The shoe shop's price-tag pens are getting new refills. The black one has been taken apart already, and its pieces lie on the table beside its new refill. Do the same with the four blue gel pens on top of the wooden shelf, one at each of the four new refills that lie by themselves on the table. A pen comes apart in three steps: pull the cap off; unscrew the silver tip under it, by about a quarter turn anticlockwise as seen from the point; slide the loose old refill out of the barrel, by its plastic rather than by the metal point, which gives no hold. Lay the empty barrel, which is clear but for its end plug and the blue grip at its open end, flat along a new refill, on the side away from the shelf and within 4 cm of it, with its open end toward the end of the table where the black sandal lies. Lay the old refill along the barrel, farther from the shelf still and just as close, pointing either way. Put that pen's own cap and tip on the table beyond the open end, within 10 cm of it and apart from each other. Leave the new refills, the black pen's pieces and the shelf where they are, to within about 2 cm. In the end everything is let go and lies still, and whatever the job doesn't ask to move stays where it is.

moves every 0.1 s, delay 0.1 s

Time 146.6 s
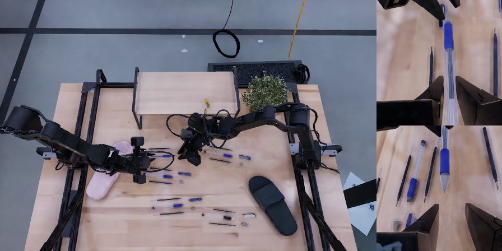C566 R490752329430564467496542591024 L466750329567566536504544410009

R497497498495500499500 L501500500504500500492
R498499499496500499500 L501500501503500500492
hold
hold
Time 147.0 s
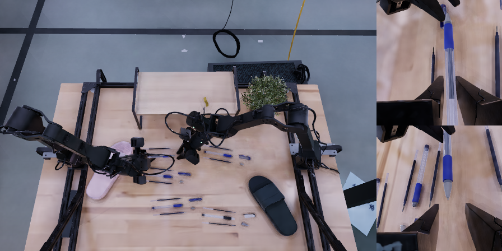C566 R489751328431562464497548588024 L466750329567564538504548413009

hold
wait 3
R497499498
R494499497
R492498497
